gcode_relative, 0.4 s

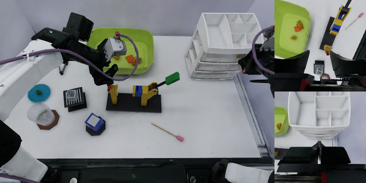R 398 -417 229, 90 2 -43, 2 -100 -1, 0. L 368 95 193, 22 -63 -74, -96 -27 -5, 80. Camera -3 6 704, 49 -3 -87, -1 -100 3

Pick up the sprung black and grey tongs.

T2 G91 G1 X24.2 Y37.9 Z7.0 A-2.5 B-2.3 C10.2 S80.2
